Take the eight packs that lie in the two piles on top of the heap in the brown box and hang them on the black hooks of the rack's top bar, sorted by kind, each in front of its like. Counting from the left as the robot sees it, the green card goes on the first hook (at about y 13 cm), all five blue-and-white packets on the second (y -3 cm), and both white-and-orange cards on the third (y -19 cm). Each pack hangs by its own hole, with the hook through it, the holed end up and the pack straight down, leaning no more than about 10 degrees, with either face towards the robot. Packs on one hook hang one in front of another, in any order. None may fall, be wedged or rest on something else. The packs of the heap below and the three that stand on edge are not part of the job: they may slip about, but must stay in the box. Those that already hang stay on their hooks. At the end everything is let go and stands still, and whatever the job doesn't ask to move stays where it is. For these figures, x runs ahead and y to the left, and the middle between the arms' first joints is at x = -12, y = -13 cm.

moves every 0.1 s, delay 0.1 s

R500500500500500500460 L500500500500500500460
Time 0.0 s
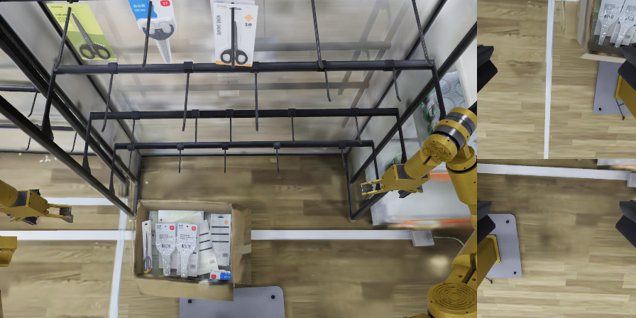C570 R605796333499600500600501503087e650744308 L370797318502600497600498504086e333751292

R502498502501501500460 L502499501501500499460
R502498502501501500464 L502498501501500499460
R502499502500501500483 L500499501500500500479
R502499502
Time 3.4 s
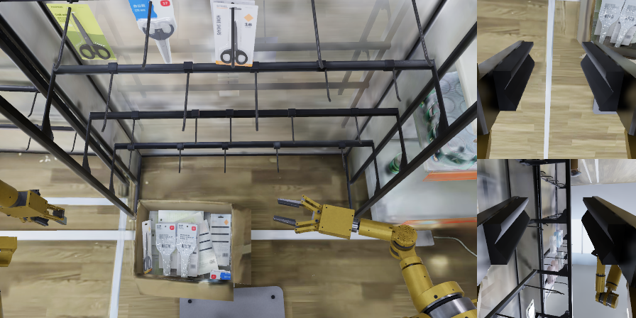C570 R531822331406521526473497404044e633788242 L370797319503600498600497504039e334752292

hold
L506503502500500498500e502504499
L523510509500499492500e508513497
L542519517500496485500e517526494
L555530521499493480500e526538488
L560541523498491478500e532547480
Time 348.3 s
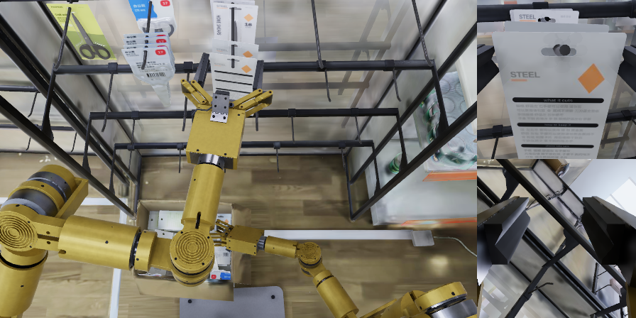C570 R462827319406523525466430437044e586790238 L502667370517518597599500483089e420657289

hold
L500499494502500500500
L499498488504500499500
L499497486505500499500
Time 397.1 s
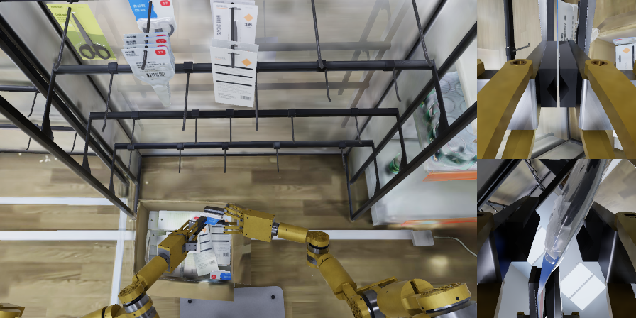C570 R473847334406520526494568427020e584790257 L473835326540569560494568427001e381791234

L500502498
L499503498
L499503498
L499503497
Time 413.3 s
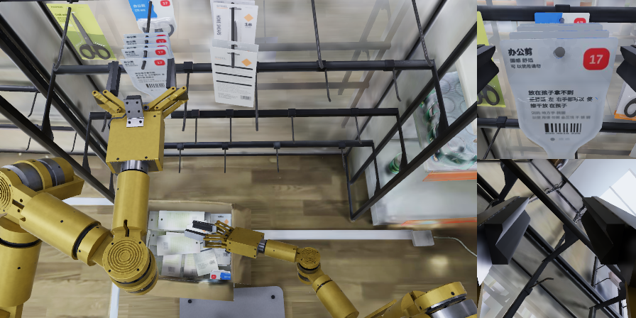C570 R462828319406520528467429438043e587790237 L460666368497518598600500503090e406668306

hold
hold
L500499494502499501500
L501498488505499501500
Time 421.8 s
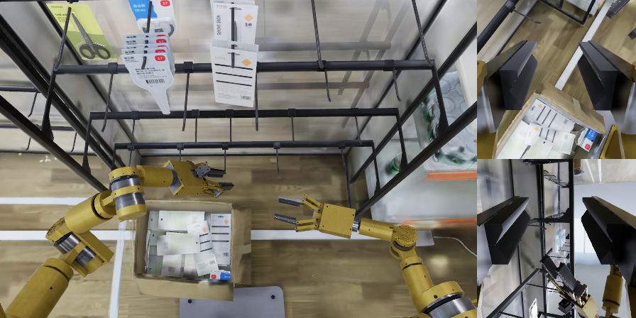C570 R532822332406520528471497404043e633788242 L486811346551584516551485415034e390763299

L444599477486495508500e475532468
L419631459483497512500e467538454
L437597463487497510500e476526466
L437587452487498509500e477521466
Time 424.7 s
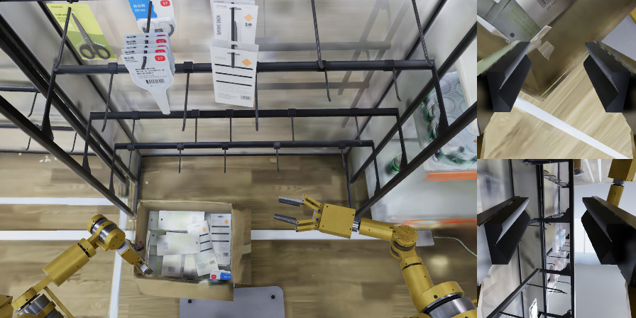C570 R532822332406520528471497404043e633788242 L414901296519596477563471428044e364786263

L500502500
L500502500
L500502500
L500502500
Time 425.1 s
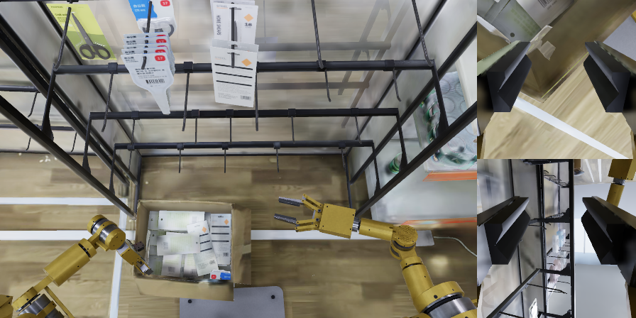C570 R532822332406520528471497404043e633788242 L414902296519596477563471428044e365786263

L500502500
L500503500
L500503500
L500502500
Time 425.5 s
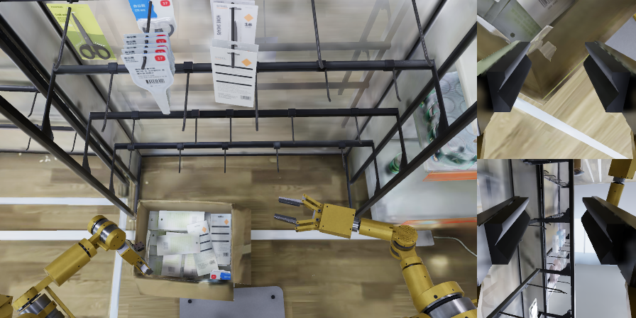C570 R532822332406520528471497404043e633788242 L414903296519596477563471428044e365786263

L500502499500499501500
L500502500
L501502499
L500503500
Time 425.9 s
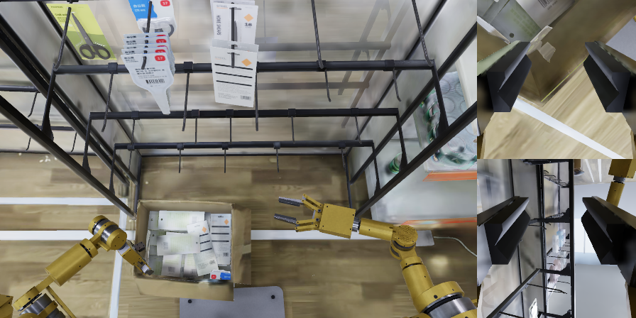C570 R532822332406520528471497404043e633788242 L414903296519596477564471429044e366787263

L500503500
L500503499
hold
L500502500
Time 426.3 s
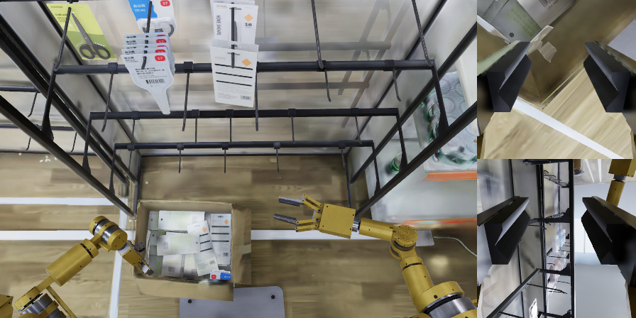C570 R532822332406520528471497404043e633788242 L414904296519596477564471429044e366787263

L500502500
L500502500
L500502500
L500503500
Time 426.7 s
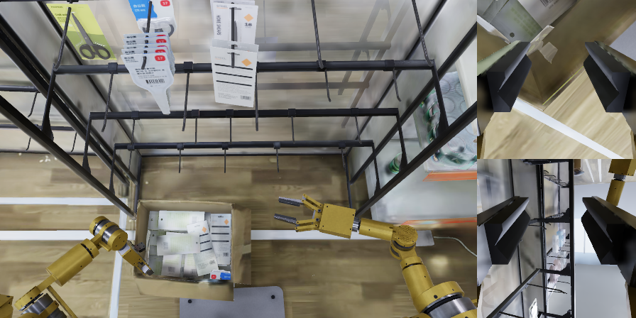C570 R532822332406520528471497404043e633788242 L414905296518596477564471429044e367787263

L500503500
L500502500
L500502500
L500502500
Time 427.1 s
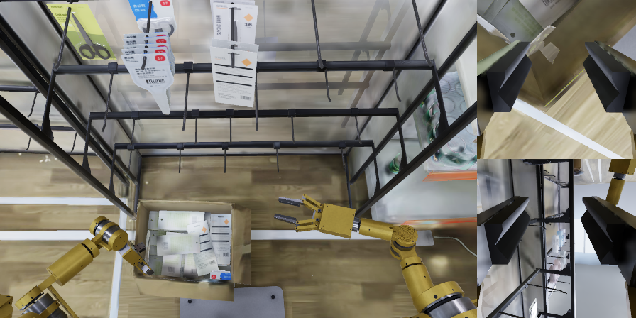C570 R532822332406520528471497404043e633788242 L414906296518596477564471429044e367787264

L500502500
L500503500
L500503500
L500502500
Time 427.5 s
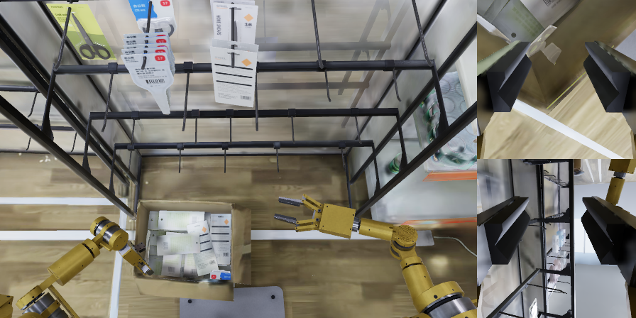C570 R532822332406520528471497404043e633788242 L414907296518596477564471429045e367787264

L500500500
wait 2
L500499500
L500498500
hold
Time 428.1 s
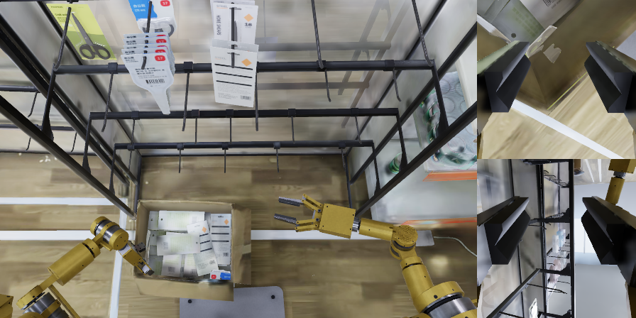C570 R532822332406520528471497404043e633788242 L414907296518596477564471428046e368787264

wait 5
L500501500
L500502500
hold
L500502500
L500502500
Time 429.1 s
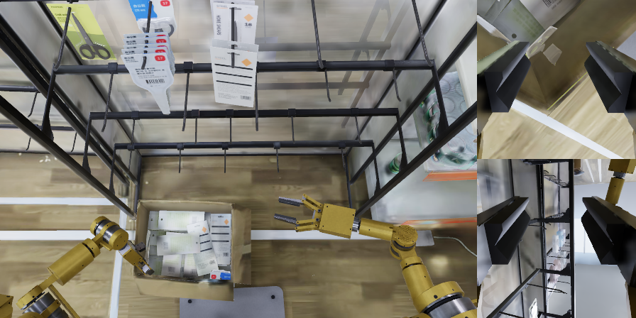C570 R532822332406520528471497404043e633788242 L414907297518596477564471429046e368787264

L500501501
L500501503
L500501504
L500501503499500499500
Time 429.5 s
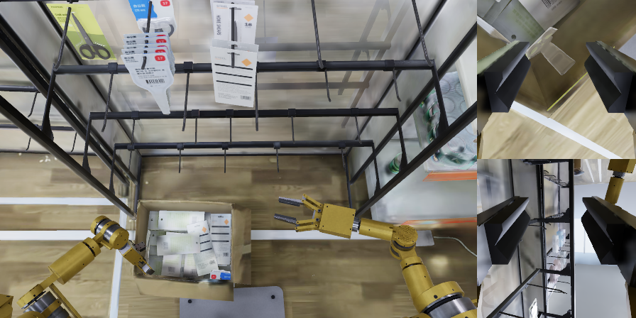C570 R532822332406520528471497404043e633788242 L414907297519595477564470429046e368786266

L500500503
L500500504499500499500
L500501503
L499501504499500499500
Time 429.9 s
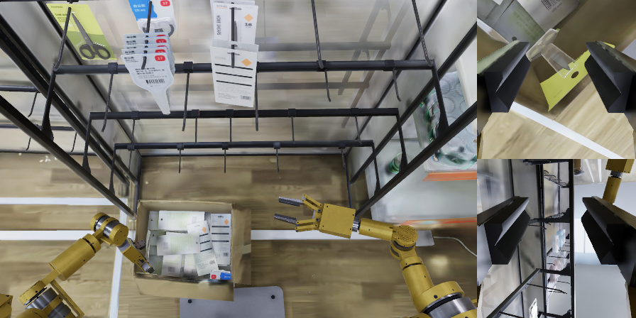C570 R532822332406520528471497404043e633788242 L414908299520595476563469429046e369786267

L500501503
L500501503499500499500
L500500502
L499500503499500499500
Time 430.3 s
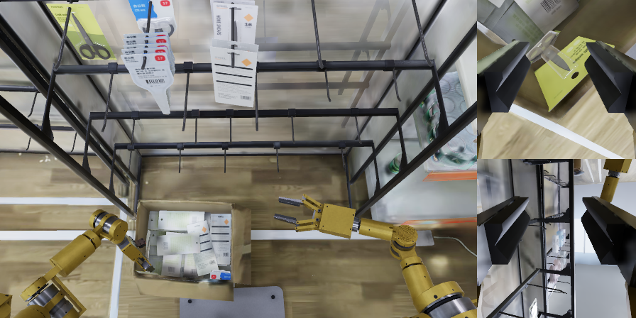C570 R532822332406520528471497404043e633788242 L414908299521594474562467429046e370785270

L500501502
L500501503499500499500
hold
L500501503499499499500
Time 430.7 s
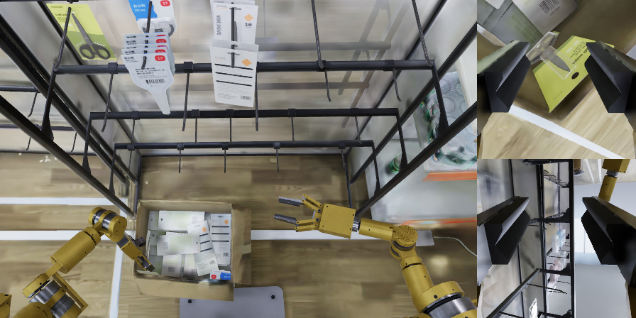C570 R532822332406520528471497404043e633788242 L414908300523593473562464430046e372784272

L500501502
L500501503499500499500
L500501502
L500500502
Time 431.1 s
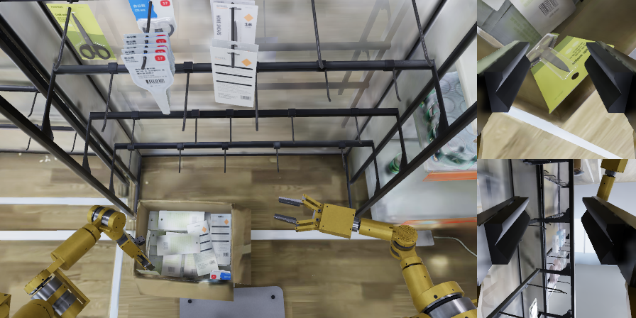C570 R532822332406520528471497404043e633788242 L414908301524593472561463430046e372784274

hold
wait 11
L500499500
L500497500
L500497500
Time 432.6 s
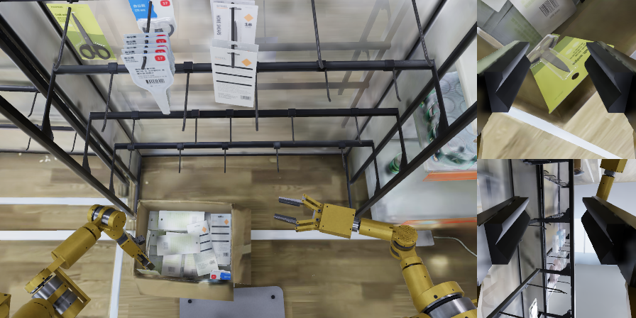C570 R532822332406520528471497404043e633788242 L415908301524593472561463430046e373783274

L500497500
L500498501
L500498501
hold
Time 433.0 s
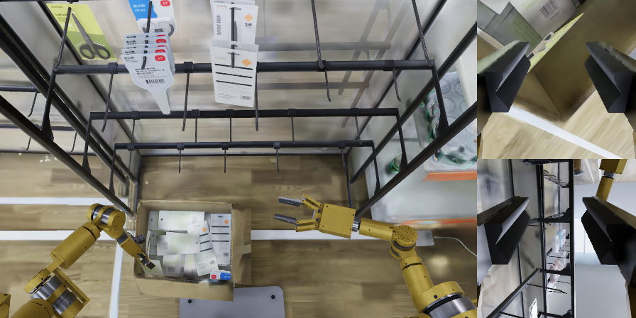C570 R532822332406520528471497404043e633788242 L415907302524593472561463430046e372783274

hold
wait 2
L500501498501506500500
L499502498503511500500
L500501498503511501493
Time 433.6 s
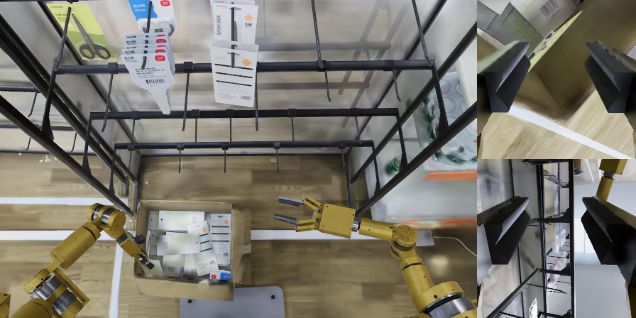C570 R532822332406520528471497404043e633788242 L414907302522593472556464425046e372783274

L500501497502510501493
L501501498502510500495
L500501498502510500500
L500500498502510500500
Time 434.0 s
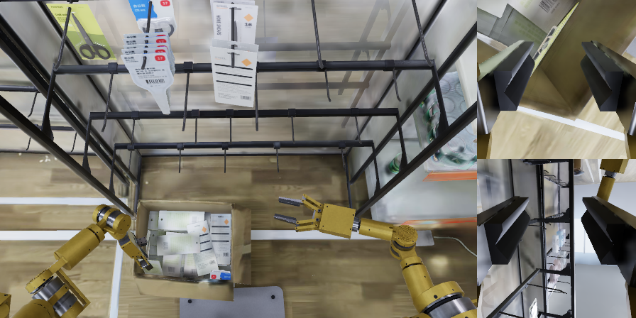C570 R532822332406520528471497404043e633788242 L414907301517594472544467416039e373784274

L500500498503510500500
L500501498503510501500
L500501497502510501500
L500501498502510500491
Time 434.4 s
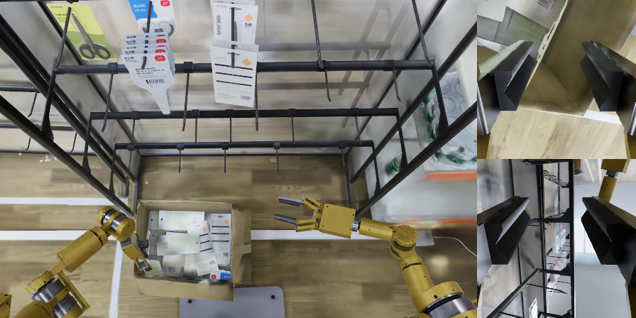C570 R532822332406520528471497404043e633788242 L413908300512596473531471410039e374784273

L501500499502510500491
L500500498502509501494
L500500499502509500500
L501501498502510500500
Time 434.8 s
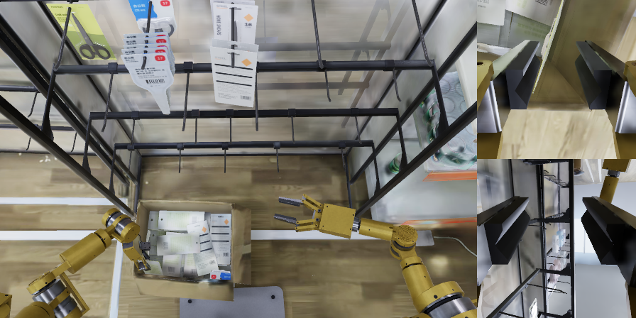C570 R532822332406520528471497404043e633788242 L413908300509596475518474405030e374784272

L500501498503510501500
L500501498503510500500
L500501498502510500500
L500500498503513501492
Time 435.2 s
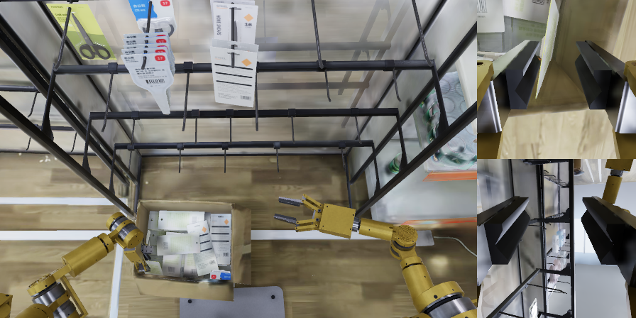C570 R532822332406520528471497404043e633788242 L413908299505597477504477403030e374785271

L501500498504516501492
L501501497502510500473
L500500498500503500478
L499500500500500500490
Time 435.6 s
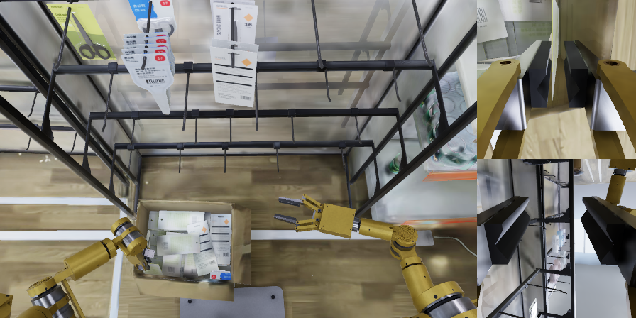C570 R532822332406520528471497404043e633788242 L413908299501598480490481402001e374785270

hold
hold
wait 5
L501494501
L501488502
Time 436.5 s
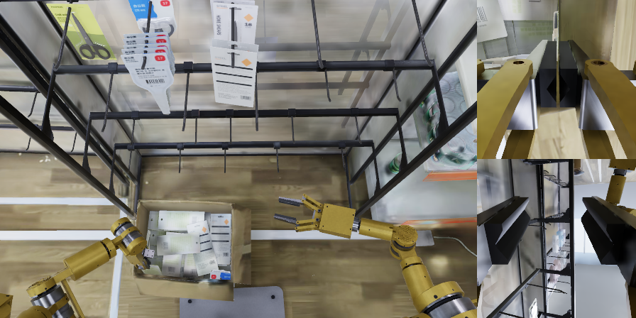C570 R532822332406520528471497404043e633788242 L414907299501598480489480403002e373785270

L502474504
L502462506
L503458509
L503458509
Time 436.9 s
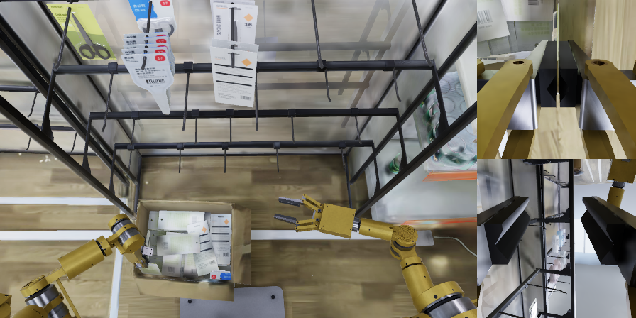C570 R532822332406520528471497404043e633788242 L414894299500598479489480403002e370784271

L503458510
L503457510
L503475507
L503493504
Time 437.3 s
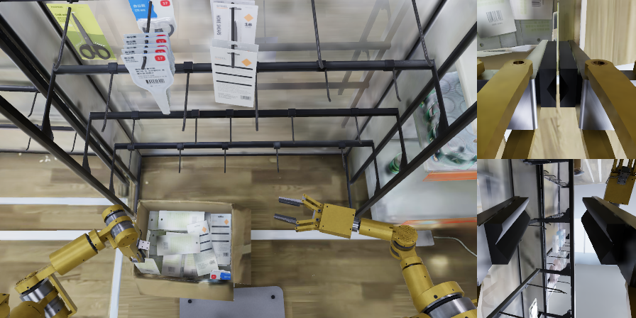C570 R532822332406520528471497404043e633788242 L415879303501598480490481402002e367783273

hold
hold
R500501501501500500500e499500501
R498505505503500499500e494502502
R494510510506501498500e488504503
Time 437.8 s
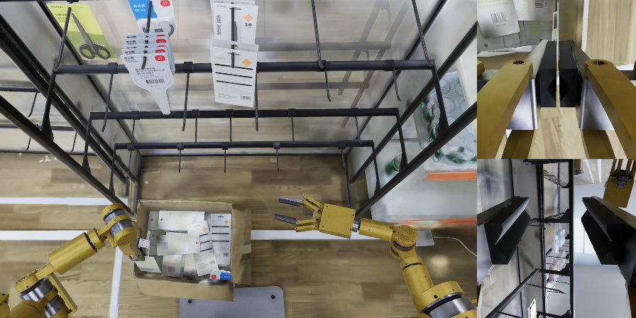C570 R531823333406521527472499404043e631789242 L415879303501598480490481402002e367782274

R490514515509502498500e481506503
R486518516510502498500e476507505
R481521517511502497500e471508506
R476522516512501496500e466508507
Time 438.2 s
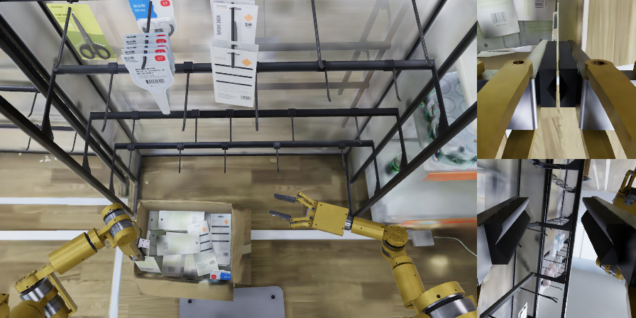C570 R525833340408521533470518406043e621791245 L415879303501598480490481402002e367782274

R469522513513500496500e463507509
R463521510513499496500e461505510
R456520506513498496500e459503511
R451517502514497496500e459501511
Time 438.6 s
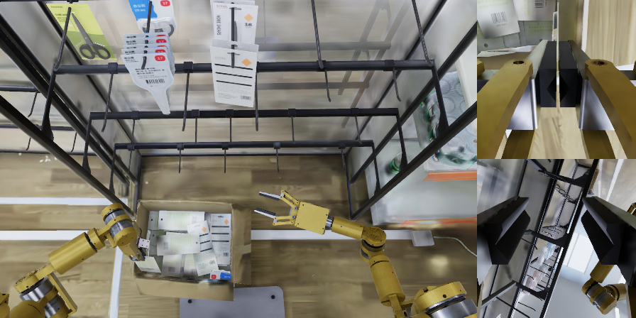C570 R513842343409522536474537411043e608793248 L415879303501598480490481402002e367782274

R447513496513495496500e459499511
R446509492513494497500e460497511
R446504490512494498500e463495511
R448502487511494498500e467494509
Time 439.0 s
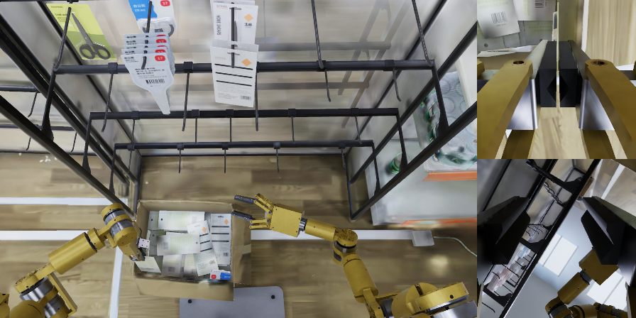C570 R492848340408522533484556419043e593792253 L415879303501598480490481402002e367782274

R453499486510493498500e472494508
R460497487508494499500e477494507
R470495491506496499500e483495504
R482497493503498500500e490497502
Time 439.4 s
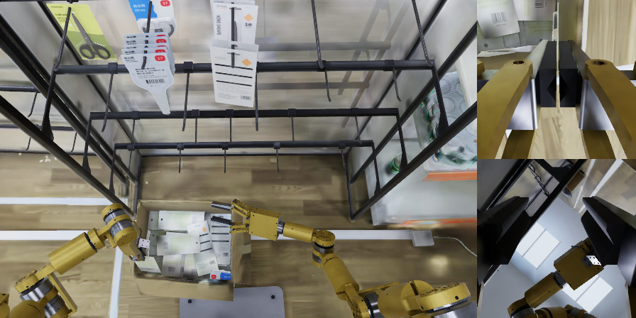C570 R475847335406521527493567426043e584790256 L415879303501598480490481402002e367782274

R493498497e496499501
R498500499
hold
hold
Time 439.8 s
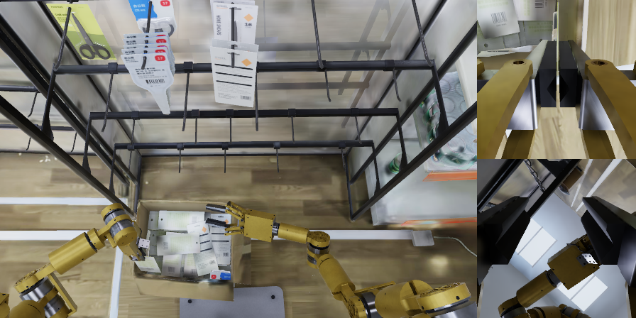C570 R474848334406521527494567426043e582790256 L415879303501598480490481402002e367782275

hold
L500477503
L499454507
L501445513
L502444513
L509446515503500498499
